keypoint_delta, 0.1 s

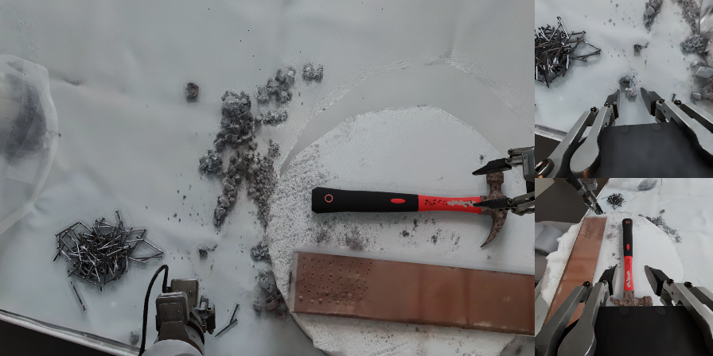R 320 1082 296, -70 71 2, 4 0 100, 49. L -130 1276 150, -2 91 42, 100 0 5, 37. Camera 1288, 0 96 28, 100 0 0

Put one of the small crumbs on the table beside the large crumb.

R500500500500500496500500505 L500500500496500500505500501
